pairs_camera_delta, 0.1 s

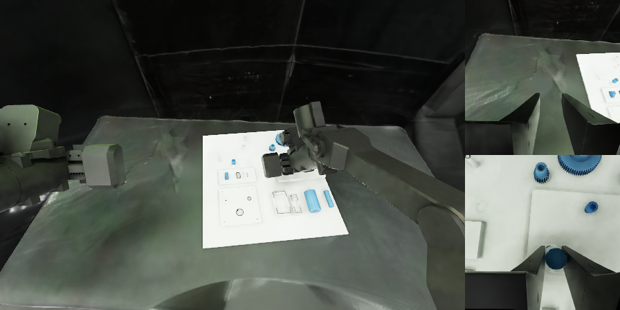R 167 32 581, -6 20 98, 99 -14 9, 14. L -250 4 351, 2 -21 98, 100 -1 -3, 21. Camera 551, -1 -59 -81

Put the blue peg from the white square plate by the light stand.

R: position x=-2 y=+2 z=+0 rotation rx=-0.1 ry=-0.1 rz=-0.4 grip=-4 | L: position x=+0 y=+0 z=+0 rotation rx=+0.0 ry=-0.1 rz=-0.1 grip=+1
